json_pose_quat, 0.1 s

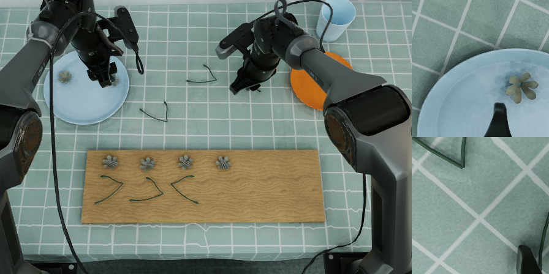R 422 -120 13, 11 8 -99, 65 -76 1, 20. L 430 186 69, 3 -7 -100, -95 -32 -1, 43. Camera -2 10 847, 34 -3 -94, -3 -100 2
{"right": {"position": [0.422, -0.120, 0.013], "rotation": [0.021, -0.936, -0.344, -0.065], "gripper": 0.020}, "left": {"position": [0.430, 0.186, 0.069], "rotation": [0.019, 0.813, -0.581, 0.033], "gripper": 0.043}}

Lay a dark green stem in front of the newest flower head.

{"right": {"position": [0.422, -0.119, 0.013], "gripper": 0.022}, "left": {"rotation": [0.018, 0.813, -0.581, 0.033]}}
